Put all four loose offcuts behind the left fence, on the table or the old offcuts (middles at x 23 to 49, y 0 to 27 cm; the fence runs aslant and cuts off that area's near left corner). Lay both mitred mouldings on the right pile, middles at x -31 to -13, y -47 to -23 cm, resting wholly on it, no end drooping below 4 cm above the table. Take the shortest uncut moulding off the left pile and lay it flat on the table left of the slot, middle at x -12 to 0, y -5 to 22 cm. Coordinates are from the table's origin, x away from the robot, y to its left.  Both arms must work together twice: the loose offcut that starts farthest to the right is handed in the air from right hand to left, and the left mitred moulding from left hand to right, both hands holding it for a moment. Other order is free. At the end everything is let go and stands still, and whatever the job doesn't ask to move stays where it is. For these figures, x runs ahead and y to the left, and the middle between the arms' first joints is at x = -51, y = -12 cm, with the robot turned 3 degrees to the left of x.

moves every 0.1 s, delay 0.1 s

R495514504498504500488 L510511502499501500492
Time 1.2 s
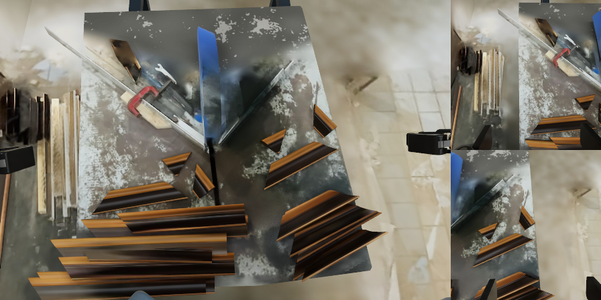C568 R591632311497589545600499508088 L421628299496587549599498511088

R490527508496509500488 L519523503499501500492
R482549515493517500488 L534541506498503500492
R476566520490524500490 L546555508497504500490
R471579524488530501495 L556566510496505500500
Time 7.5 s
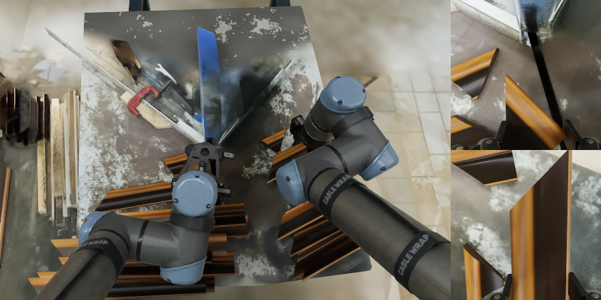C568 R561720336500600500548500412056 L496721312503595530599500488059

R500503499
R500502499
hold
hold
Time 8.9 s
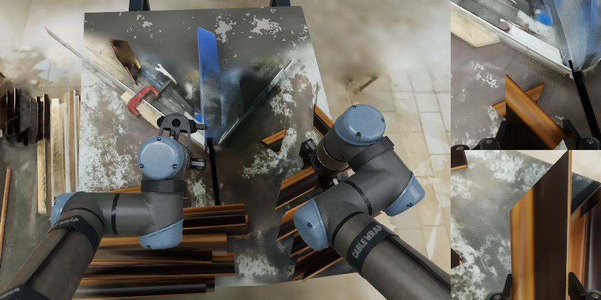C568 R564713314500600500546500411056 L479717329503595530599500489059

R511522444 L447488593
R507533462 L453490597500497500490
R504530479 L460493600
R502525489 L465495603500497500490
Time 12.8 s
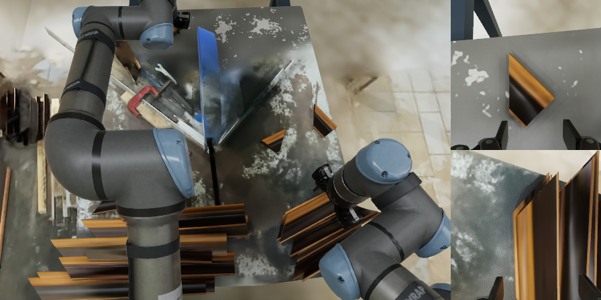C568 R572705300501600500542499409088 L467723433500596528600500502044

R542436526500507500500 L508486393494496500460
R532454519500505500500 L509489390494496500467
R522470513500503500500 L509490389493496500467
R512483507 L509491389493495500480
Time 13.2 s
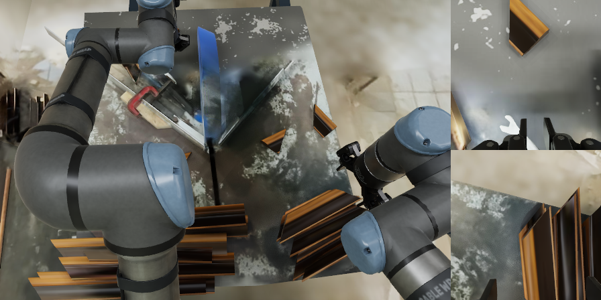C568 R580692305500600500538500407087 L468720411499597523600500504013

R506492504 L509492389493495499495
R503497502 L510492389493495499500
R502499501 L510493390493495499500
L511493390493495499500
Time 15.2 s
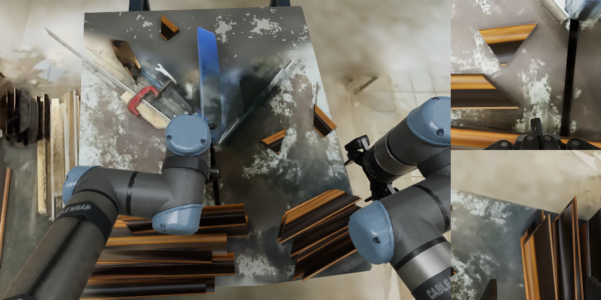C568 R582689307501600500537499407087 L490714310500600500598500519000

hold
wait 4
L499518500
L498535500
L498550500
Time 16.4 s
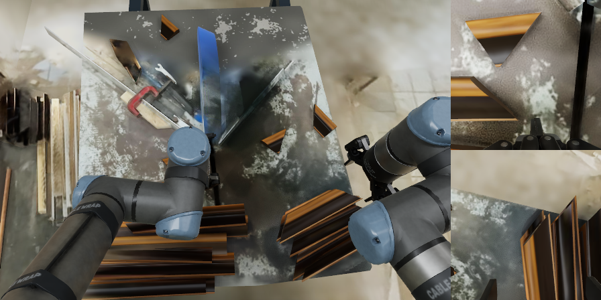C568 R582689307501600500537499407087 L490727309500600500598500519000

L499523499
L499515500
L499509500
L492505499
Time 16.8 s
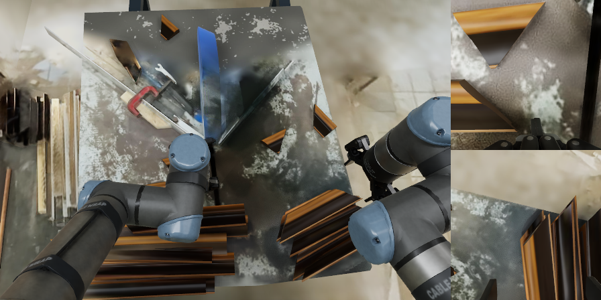C568 R582689307501600500537499407087 L490733309500600500598500519000

L485503497
L478502496
L473501495
L470500495
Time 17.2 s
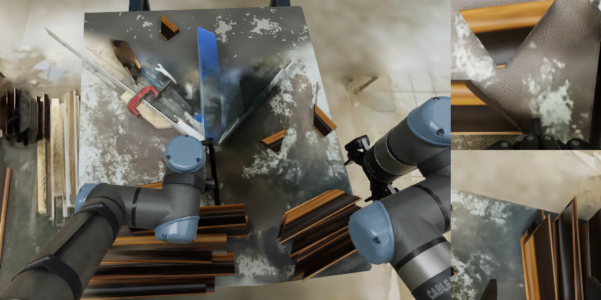C568 R582689307501600500537499407087 L487734308500600499598500519000

L468500494
L468500494
L468500494
L476500496
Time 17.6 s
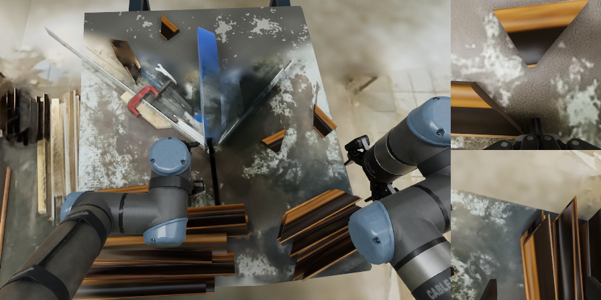C568 R582689307501600500537499407087 L480734307500600499598500519000

L484500497
L491500499
L495500500
L500493501
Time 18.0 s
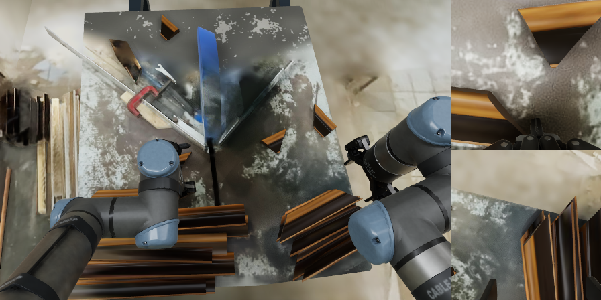C568 R582689307501600500537499407087 L476734306501600499598500519000

L503486501
L500471501500497501500
L497458502501495501500
L484455501501483501540
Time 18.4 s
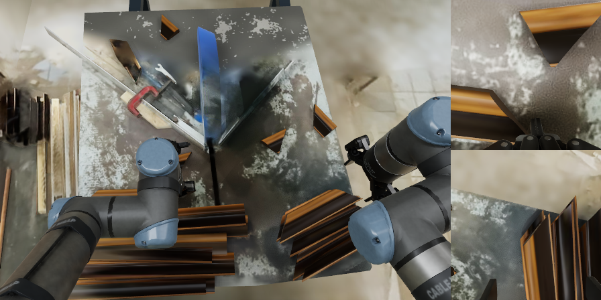C568 R582689307501600500537499407087 L476730306500600499598500520000

L472456501501472500540
L461465500500462500540
L453475500500455500540
L450483500500452500540
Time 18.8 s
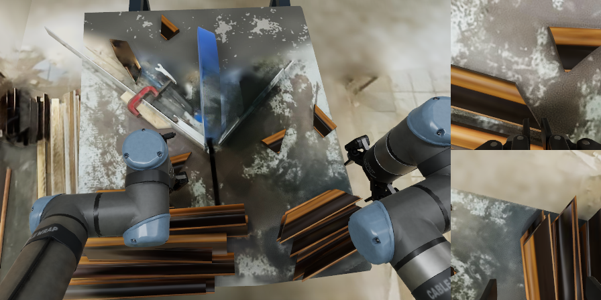C568 R582689307501600500537499407087 L470721306500600500592500539023

L449489500500450500540
L449492500500449500532
L450494499500449500532
L450495499500449500519
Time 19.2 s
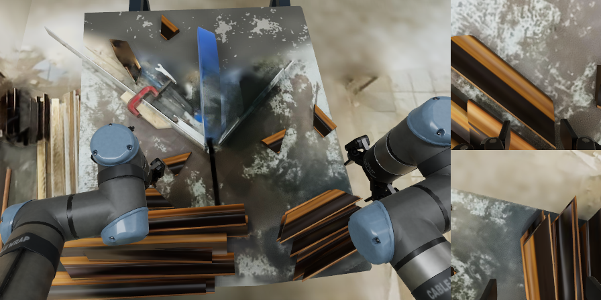C568 R582689307501600500537499407087 L458717307500600500569500572061

L449495499500449500500
L448495499500449500500
L446495499500449500500
L445495499500451500500
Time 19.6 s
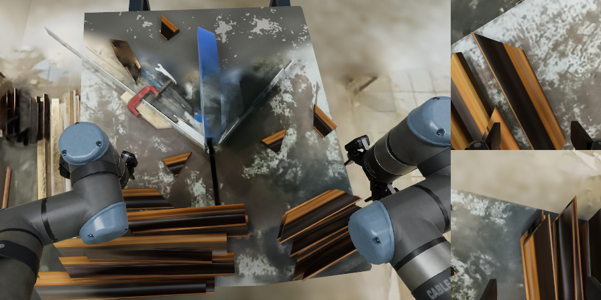C568 R582689307501600500537499407087 L444716307500600500528500596073

L444494500500453500500
L457495500500465500500
L471496500500476500500
L483498500500486500500
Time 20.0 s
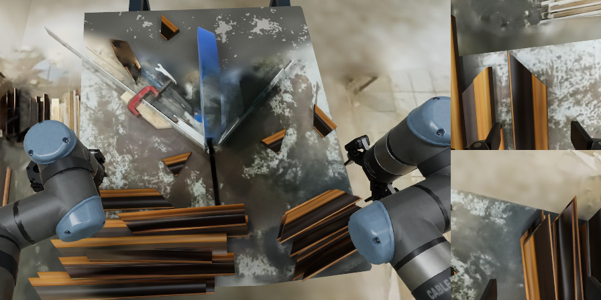C568 R582689307501600500537499407087 L432715307500600500493500600073

L492499501500493500500
L496499501500497500500
L498500501
hold
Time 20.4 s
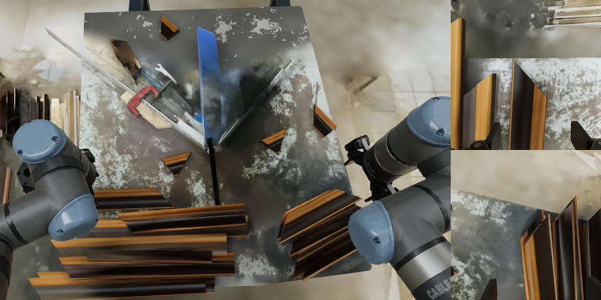C568 R582689307501600500537499407087 L430715307500600500487500599073

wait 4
L508511498500505500500
L516523497500509500500
L516538497500509500500
L514549497500507500500
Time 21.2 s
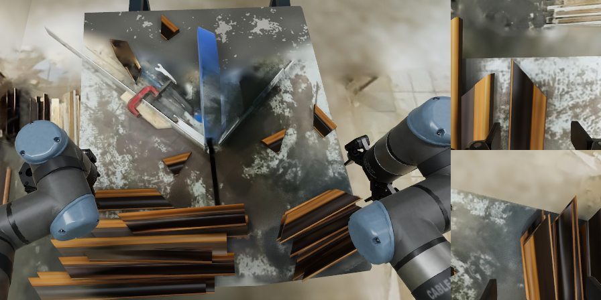C568 R582689307501600500537499407087 L431717307500600500489500599073

L509551497500504500500
L506551498
L503541498
L502531498
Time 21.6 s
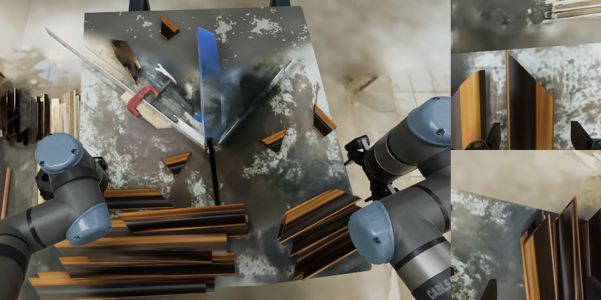C568 R582689307501600500537499407087 L433728307500600500494500600073

L502520498
L501512498
L501506499
L501503499
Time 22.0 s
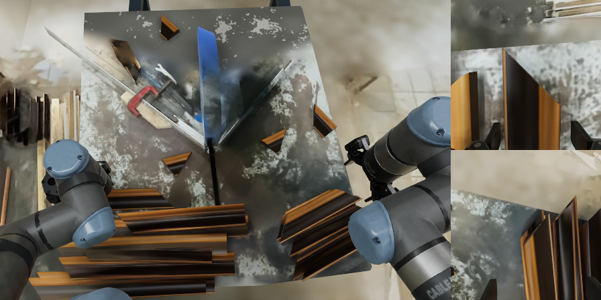C568 R582689307501600500537499407087 L434734306500600500494500600073

L501501499500500500460
L501501499500500500460
L501500499500500500460
hold
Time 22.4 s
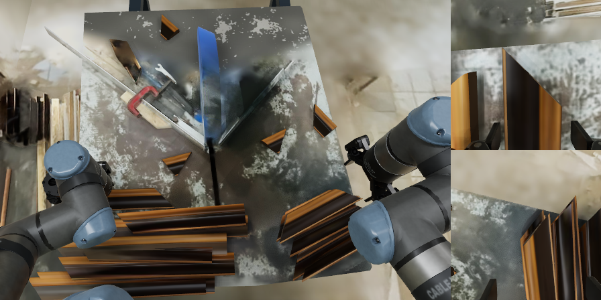C568 R582689307501600500537499407087 L434735306500600500494500600065

L500500500500500500460
L500500500500500500460
L500488500500500500460
L500476500500500500460
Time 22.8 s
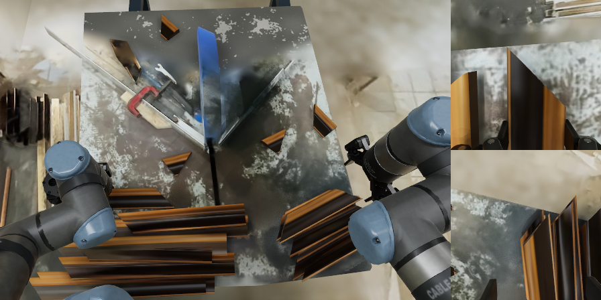C568 R582689307501600500537499407087 L434735306500600500494500600056

L500461500
L500449501
L500457501
L500469501
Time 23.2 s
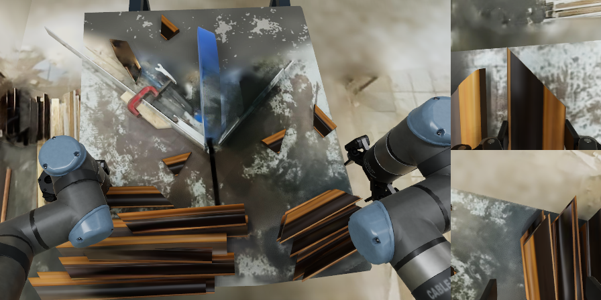C568 R582689307501600500537499407087 L434727306500600500494500600056

L500481501
L499490501
L499494501
L499496501
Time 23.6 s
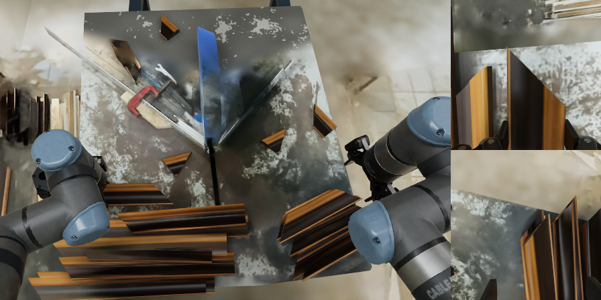C568 R582689307501600500537499407087 L434722306500600500494500600056

L499497501
hold
hold
hold
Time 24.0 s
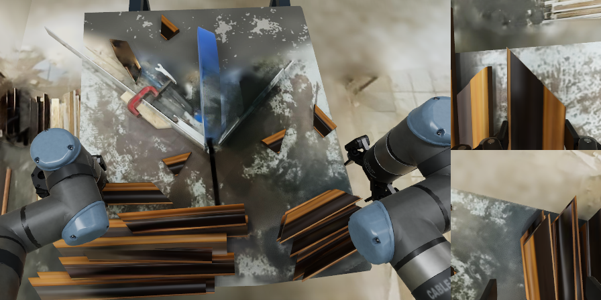C568 R582689307501600500537499407087 L434721306500600500494500600056

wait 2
R487500503500502501490 L517497503
R473501506499504502490 L534493507
R451502510499508504490 L558488511
R434503514498510506490 L576483515
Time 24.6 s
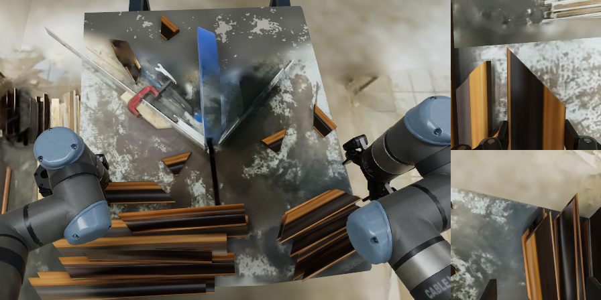C568 R580689307500600499536500407085 L437720307500600500494500600056

R420503517498513508500 L588480517500501500490
R411504519497515509500 L596478518
R406504520497517510500 L599477519
R404504520497517510500 L601477519500502500490
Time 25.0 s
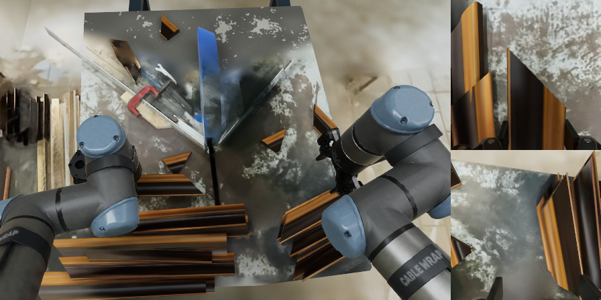C568 R562690311494600498526500403078 L456716311500600500494500600056

R404504520498517510500 L602478519
R404504519498517510500 L602478518
R413504517499514509500 L592480516
R422503515499512508500 L583482514
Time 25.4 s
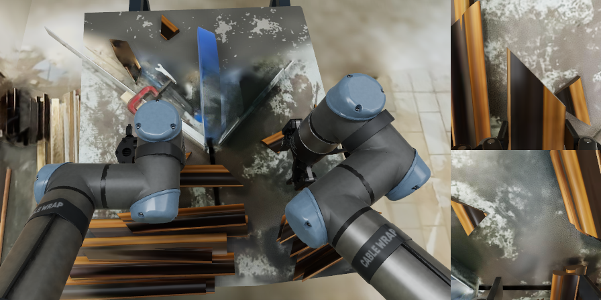C568 R540691317485599498512500401078 L480710316500600500495499600056

R444502511500508505500 L559487510
R464502507500505503500 L539492506
R479501504500503502500 L522496503
R489501502 L511499501
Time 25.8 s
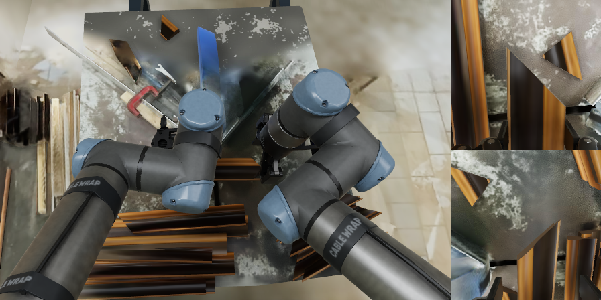C568 R525692320480598499504500400078 L496706319500600501496499600056

R494500501 L506500500
R497500500 L502501499
L500501499
hold
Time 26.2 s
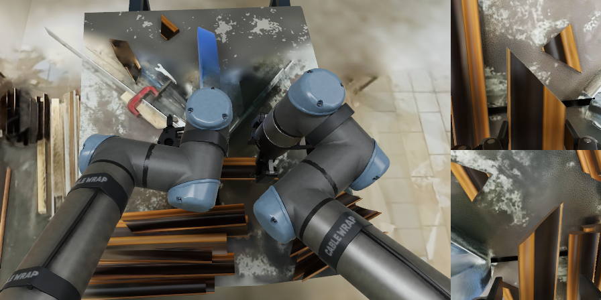C568 R523692320479598499503500400078 L499706319500600500496500600056

hold
hold
hold
hold
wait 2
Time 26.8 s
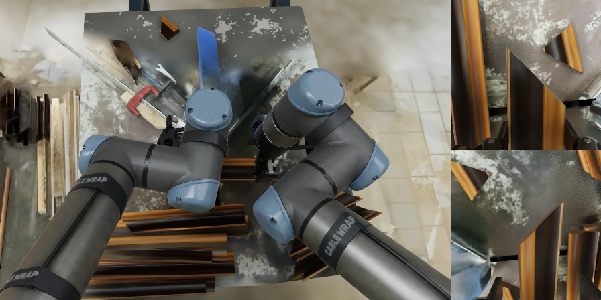C568 R523692320479598499503500400078 L498707319500600500496500600056

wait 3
R496517499
R492534498500502500500
R490542498
R489546498
R491538498
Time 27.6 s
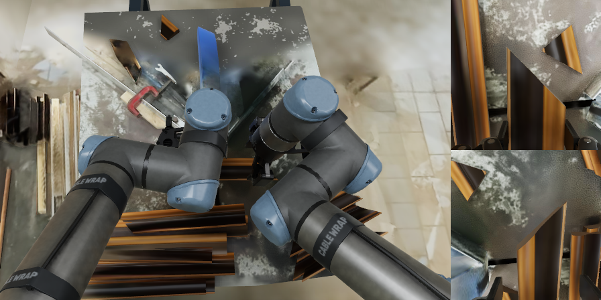C568 R521699320479598500502500400078 L498706319500600500496500600056

R494529499
R496519499
R497512500
R498507500
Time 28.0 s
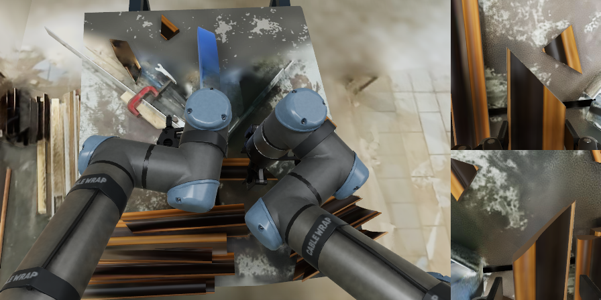C568 R520705320479598500501500400078 L498706319500600500496500600056

R499504500
R499502500500500500460
R499501500500500500460
R499501500500500500460
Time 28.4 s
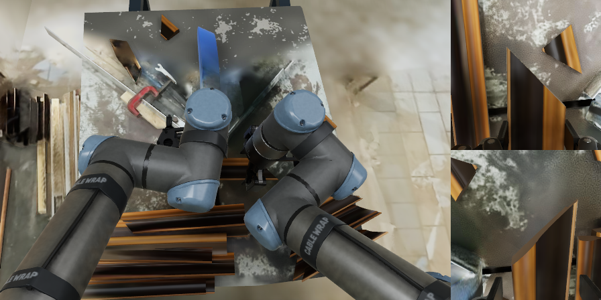C568 R520706320479598500501500400078 L498706319500600500496500600056

hold
R500501500500500500460
R500500500500500500460
R500500500500500500460
